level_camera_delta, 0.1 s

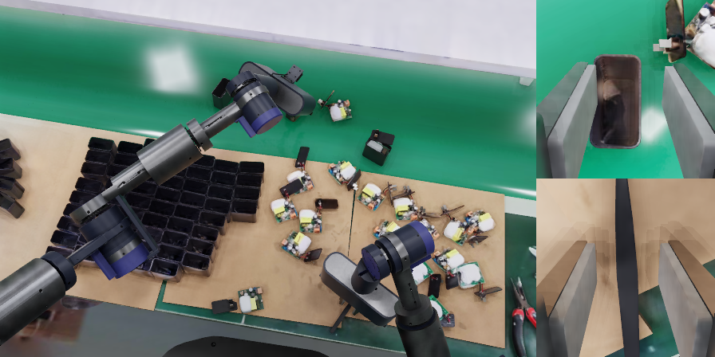R 171 1183 256, 0 100 -1, 77 0 -64, 26. L 69 1106 732, 38 79 47, 78 0 -63, 27. Camera 1205, 0 91 42, 100 0 0

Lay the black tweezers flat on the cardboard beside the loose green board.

R500500501500500500501 L459485483505502497523
